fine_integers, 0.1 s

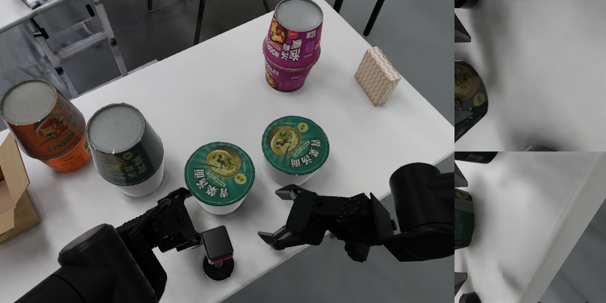R 405 -100 42, 55 43 -71, -62 79 0, 88. L 474 36 46, 24 -52 -82, 95 -4 30, 74. Camera 234 87 781, 41 -21 -89, -46 -89 0
40486,-9979,4172,-7814,22543,3206,8786,47396,3639,4600,19165,16898,-2312,7448

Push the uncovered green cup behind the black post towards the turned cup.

40512,-9966,4164,-7835,22548,3216,8791,47573,2257,4560,19967,16573,-3219,7370
